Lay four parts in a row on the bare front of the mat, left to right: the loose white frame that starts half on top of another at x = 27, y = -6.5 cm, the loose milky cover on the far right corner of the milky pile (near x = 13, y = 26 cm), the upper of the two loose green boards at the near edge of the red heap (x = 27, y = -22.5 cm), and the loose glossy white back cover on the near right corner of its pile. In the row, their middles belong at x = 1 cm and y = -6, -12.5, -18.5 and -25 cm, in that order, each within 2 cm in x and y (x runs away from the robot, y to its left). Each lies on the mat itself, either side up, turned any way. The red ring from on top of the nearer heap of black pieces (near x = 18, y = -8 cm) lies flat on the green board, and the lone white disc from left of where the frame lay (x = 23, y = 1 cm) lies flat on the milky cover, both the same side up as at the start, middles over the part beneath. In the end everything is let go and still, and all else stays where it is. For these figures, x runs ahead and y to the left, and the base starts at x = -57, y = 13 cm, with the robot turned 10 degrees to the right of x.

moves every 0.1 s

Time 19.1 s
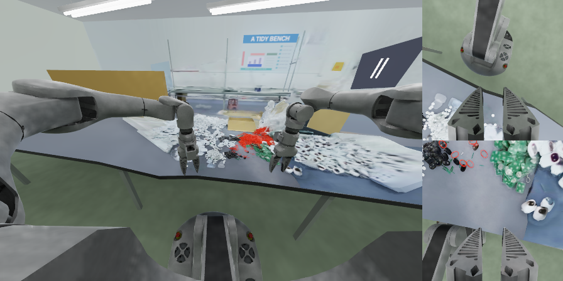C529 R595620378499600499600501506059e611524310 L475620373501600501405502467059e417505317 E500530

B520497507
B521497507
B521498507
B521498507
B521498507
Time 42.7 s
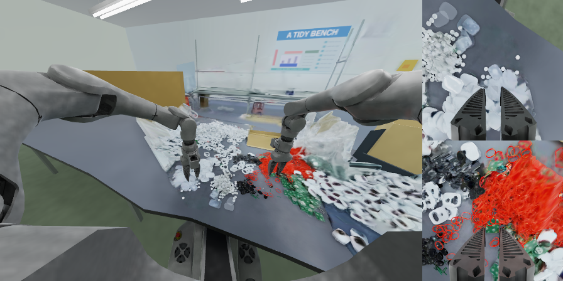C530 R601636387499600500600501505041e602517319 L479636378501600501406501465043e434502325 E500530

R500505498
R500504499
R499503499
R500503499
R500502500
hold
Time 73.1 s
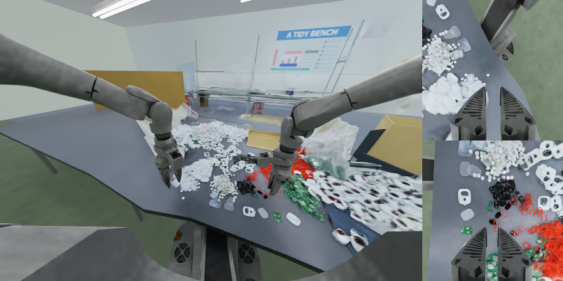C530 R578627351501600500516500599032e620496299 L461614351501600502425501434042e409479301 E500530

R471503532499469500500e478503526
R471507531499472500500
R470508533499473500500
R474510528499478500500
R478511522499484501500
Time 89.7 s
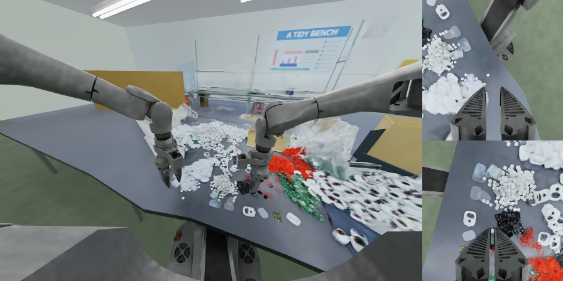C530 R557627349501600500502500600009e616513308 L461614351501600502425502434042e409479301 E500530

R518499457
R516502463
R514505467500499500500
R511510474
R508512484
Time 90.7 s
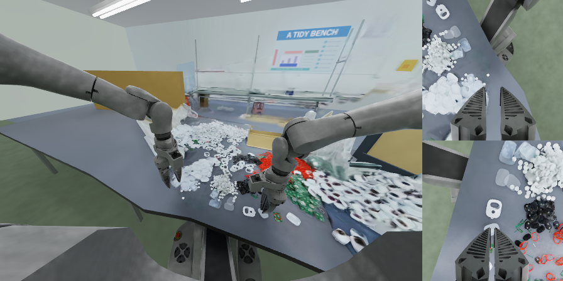C530 R564636330501600500501500600009e626516297 L461614351501600502425502434042e409479301 E500530

R499502499
hold
hold
hold
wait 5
R500500500500500500514
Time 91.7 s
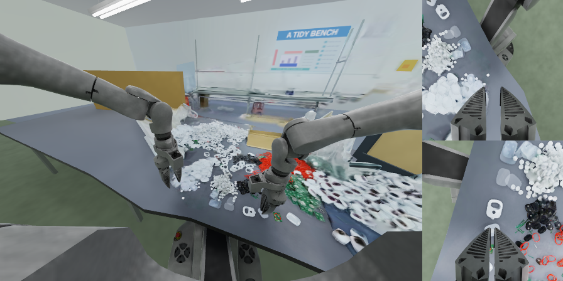C530 R564636329501600500501500600012e626516297 L461614351501600502425502434042e409479301 E500530

R500500500500500500511
R500500501500500500506
hold
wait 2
R500496500
R500492500
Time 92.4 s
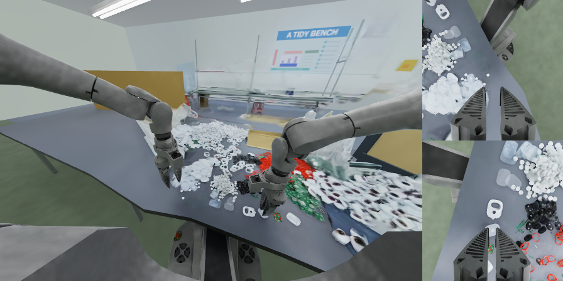C530 R564636329501600499501500600019e626516297 L461614351501600502425502434042e409479301 E500530

R500483501500500500540
R502476501500500500540
R508467501501500500523
R516462500501501500505
R527465500e517477462
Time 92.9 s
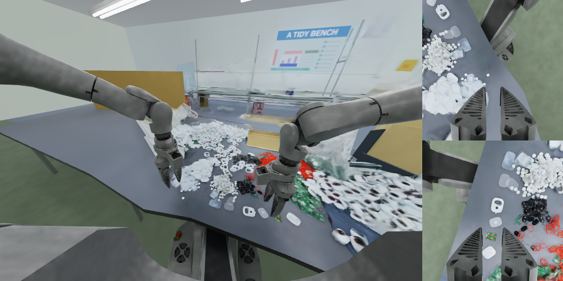C530 R569623326501600497502503600057e629509290 L461614351501600502425502434042e409479301 E500530

R535470499e520483451
R530473505504500501500
R523477506504500501500
R515484506503500501500
R509487507503499501500
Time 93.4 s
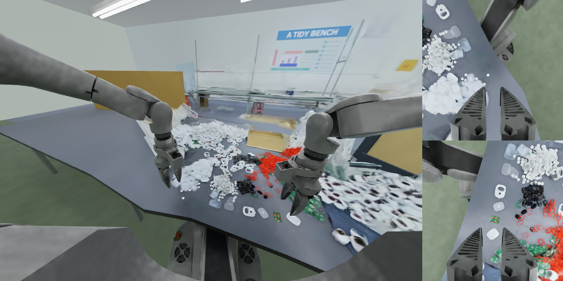C530 R582615323501600498502502600057e636505271 L461614351501600502425501434042e409479301 E500530

R505493506
R502495507
R501499503
R501500502
R501500502
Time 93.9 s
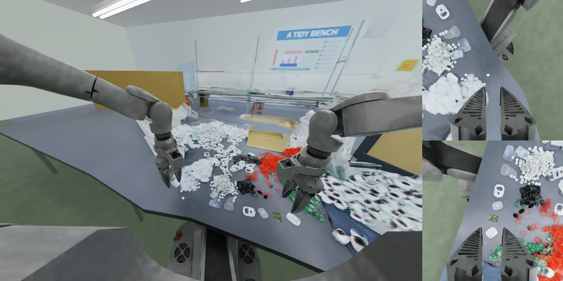C530 R583614324500600499501501600057e636504269 L461614351501600502425501434042e409479301 E500530

R501500502
hold
hold
hold
hold
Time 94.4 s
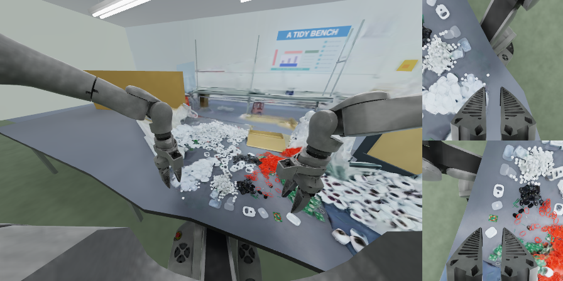C530 R583613325500600499501501600057e636505269 L461614351501600502425501434042e409479301 E500530

hold
hold
hold
hold
hold
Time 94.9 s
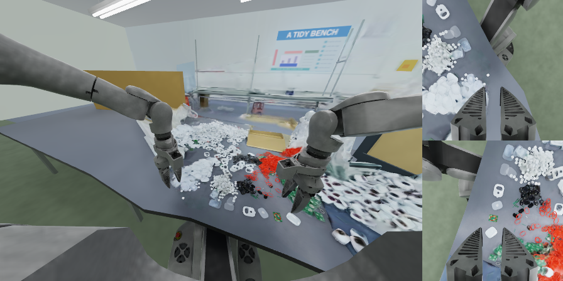C530 R583614325500600499501501600057e636505269 L461614351501600502425501434042e409479301 E500530

done
